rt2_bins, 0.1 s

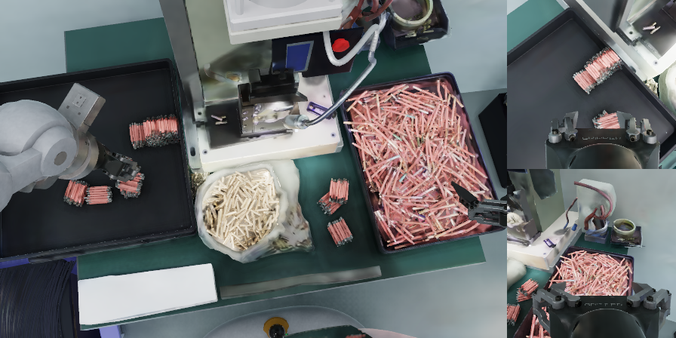R 303 -332 169, 78 24 -57, 29 -96 0, 102. L 434 240 100, 21 -19 -96, -65 -76 0, 63. Camera 100 65 1012, 29 -5 -95, -16 -99 0

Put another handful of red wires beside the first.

0 128 128 128 128 128 128 0 124 128 128 130 128 139 94
